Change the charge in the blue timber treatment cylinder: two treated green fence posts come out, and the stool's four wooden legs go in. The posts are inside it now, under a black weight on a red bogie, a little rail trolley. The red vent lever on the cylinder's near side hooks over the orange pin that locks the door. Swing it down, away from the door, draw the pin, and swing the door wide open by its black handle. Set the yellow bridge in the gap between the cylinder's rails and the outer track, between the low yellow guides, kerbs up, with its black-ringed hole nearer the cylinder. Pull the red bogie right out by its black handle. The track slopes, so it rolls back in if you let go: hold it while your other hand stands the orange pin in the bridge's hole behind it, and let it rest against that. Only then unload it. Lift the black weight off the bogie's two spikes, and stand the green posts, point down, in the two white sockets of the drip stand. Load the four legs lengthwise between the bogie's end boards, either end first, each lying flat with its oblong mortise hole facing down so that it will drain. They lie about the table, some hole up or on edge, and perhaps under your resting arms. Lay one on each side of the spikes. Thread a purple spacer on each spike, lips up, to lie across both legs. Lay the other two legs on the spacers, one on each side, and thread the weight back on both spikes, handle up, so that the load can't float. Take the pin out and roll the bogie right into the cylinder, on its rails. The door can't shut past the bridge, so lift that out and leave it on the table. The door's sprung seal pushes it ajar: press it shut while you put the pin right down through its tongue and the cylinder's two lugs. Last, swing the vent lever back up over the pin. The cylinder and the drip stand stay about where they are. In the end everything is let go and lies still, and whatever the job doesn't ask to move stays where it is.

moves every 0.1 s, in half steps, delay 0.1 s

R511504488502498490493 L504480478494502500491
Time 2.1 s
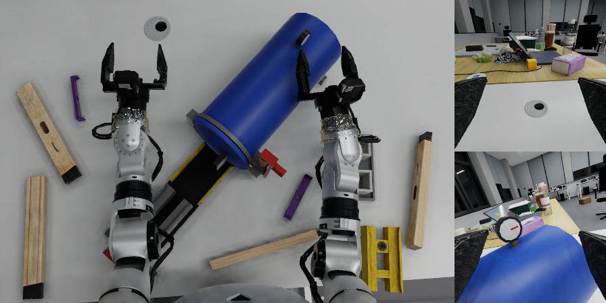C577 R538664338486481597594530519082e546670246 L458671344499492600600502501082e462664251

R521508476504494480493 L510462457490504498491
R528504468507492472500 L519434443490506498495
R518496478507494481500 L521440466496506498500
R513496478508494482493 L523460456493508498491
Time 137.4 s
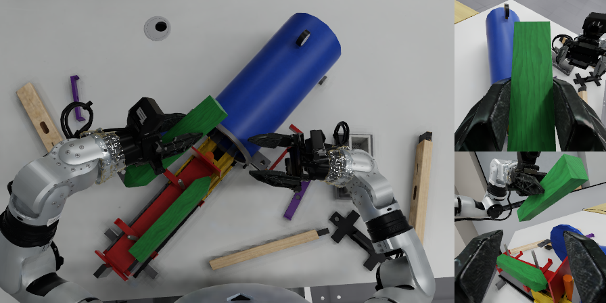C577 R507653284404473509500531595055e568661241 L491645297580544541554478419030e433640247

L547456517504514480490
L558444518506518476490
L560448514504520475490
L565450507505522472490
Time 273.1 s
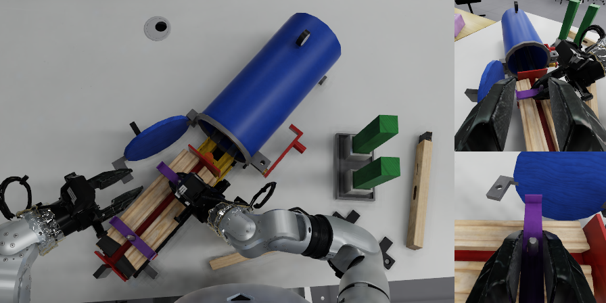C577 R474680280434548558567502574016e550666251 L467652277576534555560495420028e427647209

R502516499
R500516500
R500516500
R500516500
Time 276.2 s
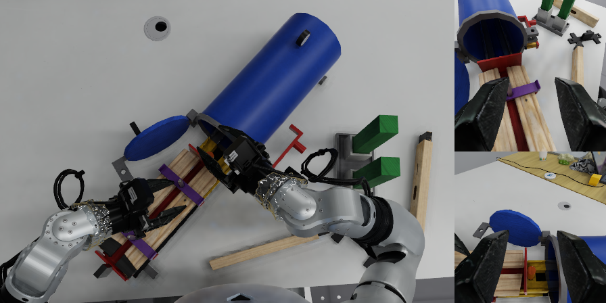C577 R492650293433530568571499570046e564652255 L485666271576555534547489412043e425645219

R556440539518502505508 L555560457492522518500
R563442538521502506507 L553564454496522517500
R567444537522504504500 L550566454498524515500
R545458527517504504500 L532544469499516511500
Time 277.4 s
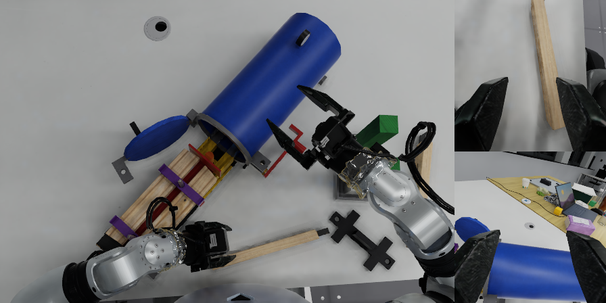C577 R518636299431510572568476569060e580646237 L505692252571570510515499401043e432656230

R538486498520500490500 L517522480505512503500
R536494495518500490500 L511508491503506500500
R533498495515502490500 L507500496
R527496497513502494500 L506498498e499494511
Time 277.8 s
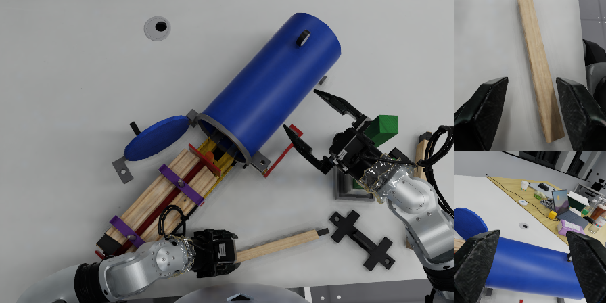C577 R524637298430507571566467568060e581647231 L506695250570571508511501401043e433657231

R523496499510502494500 L507496496e498492513
R521498497510502494500 L508496493
R523500499509502495500 L509498489
R523500499509502495500 L506498492
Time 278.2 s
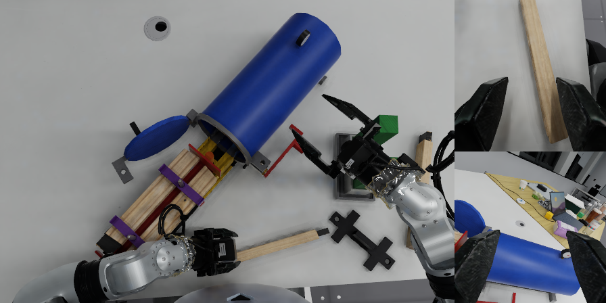C577 R526638296430506571564461566060e582648228 L506695251570571510511502401043e433656232

R520498501507502496500 L505498493
R514496504505502496500 L506496495
R510494505 L506496495
R510496505 L506498492
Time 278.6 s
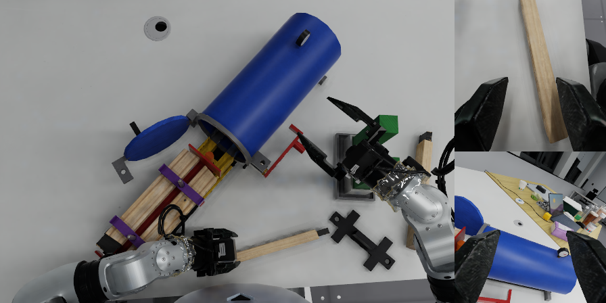C577 R527638296429505570563458566060e582648226 L506695251570571510511502401043e433656232

R510496505 L508498493
R508498506 L506498495
R508498506 L506498495
R508498506 L505498493
R507498505 L505496493
R507498505 L506496495
R507498505 L506496495
R507498505 L506496495
R507498505 L508496493
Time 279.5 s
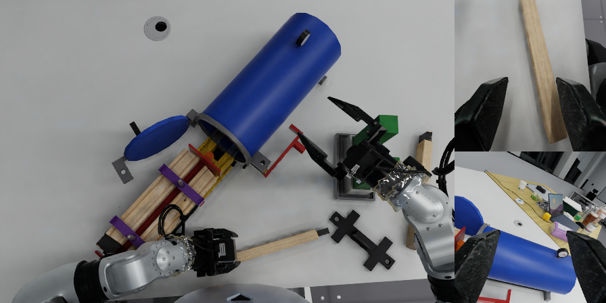C577 R528637296429505571562458566060e582648226 L506695251570571510511502401043e433656232

R507498505 L508496493
R507498505 L506496495
R504500502 L506496495
L508496493
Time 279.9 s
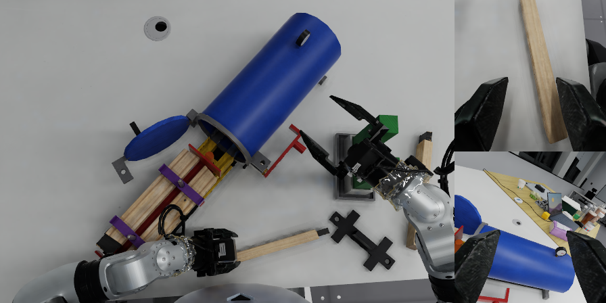C577 R528637296430505571563458565060e582648226 L506695251570571510511502401043e433656232

L508496493
L506496495
L506496495
L506496495
L506496495
L506496495
L505496493
L505496493
L505498496
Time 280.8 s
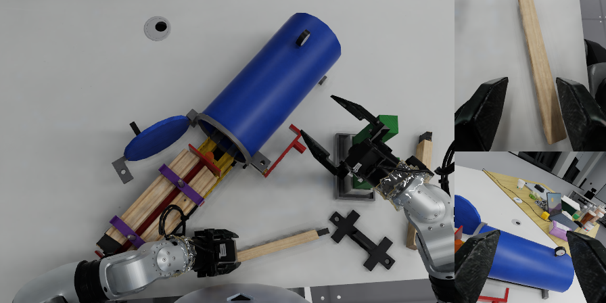C577 R528637296430505572563457565060e582648226 L507695250570571509510502401043e433656232

hold
hold
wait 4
L514514498
L524526497
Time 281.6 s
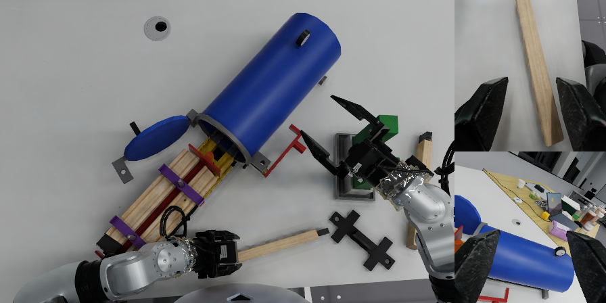C577 R528637296430505571563458565060e582648226 L508695249571570508510501400043e434657232

L524534497
L514532501
L513526502
L513522502
